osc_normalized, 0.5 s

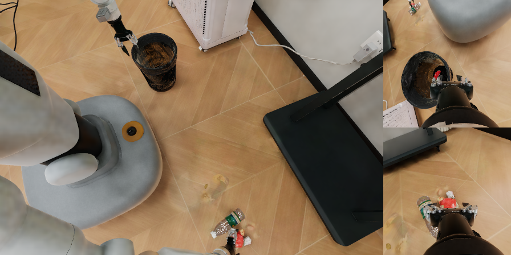R 418 -633 32, 54 -14 -83, -45 -88 -15, 101. L 341 414 248, 10 -33 -94, -87 43 -24, 59. Camera 309 -348 1049, 15 30 -94, 90 -44 0

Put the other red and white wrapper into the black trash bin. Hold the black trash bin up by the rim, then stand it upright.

[0.013, 0.001, -0.011, -0.009, -0.005, -0.004, 0.39, 0.004, -0.004, -0.010, 0.001, -0.001, 0.002, 1.00]
